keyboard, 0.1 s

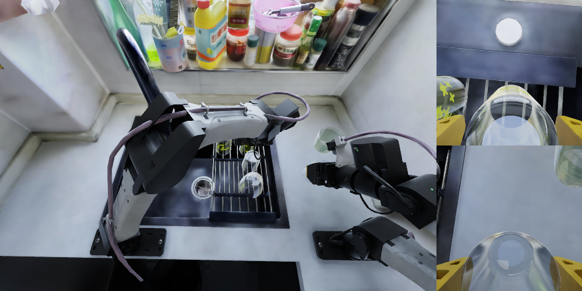R 312 501 213, -12 82 56, 99 9 8, 60. L 114 534 354, -3 87 50, 100 -1 7, 69. Camera 584, 0 86 51, 100 0 0

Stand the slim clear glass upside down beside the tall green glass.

R> a5 r4 w2 j3 x14 L> r15 i1 l1
